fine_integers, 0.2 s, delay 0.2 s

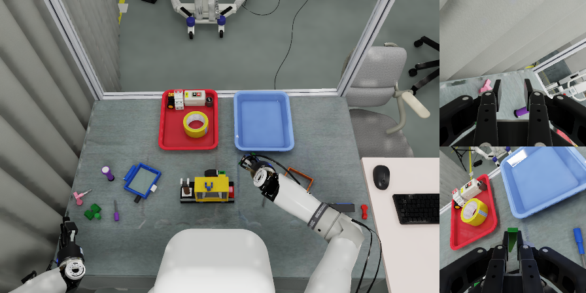R 562 -141 197, 76 16 -63, -22 -85 -48, 13. L 324 499 165, 87 42 -25, 44 -46 77, 31. Camera -14 -23 1292, 49 0 -87, 1 -100 0
56168,-14111,19741,-24791,5776,-10960,1342,32388,49852,16494,17603,14472,17176,3116

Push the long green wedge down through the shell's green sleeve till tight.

53886,-7290,23567,-27041,1929,-12881,0,32390,49850,16488,17596,14491,17175,3078
